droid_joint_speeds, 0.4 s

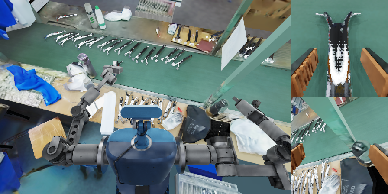R joints 112 -3 -114 102 119 57, 239 -491 412, 79 0 -62, -34 -84 -42, 68. L joints -18 91 -27 -64 39 -29, 717 231 34, 69 -13 -71, -18 -98 -1, 44. Camera -26 -15 1078, 40 0 -92, 0 -100 0

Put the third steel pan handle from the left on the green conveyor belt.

[0.00, 0.00, 0.00, 0.00, 0.00, 0.00, 0.00, -0.12, -0.22, -0.39, 0.07, 0.17, -0.16, 0.35]
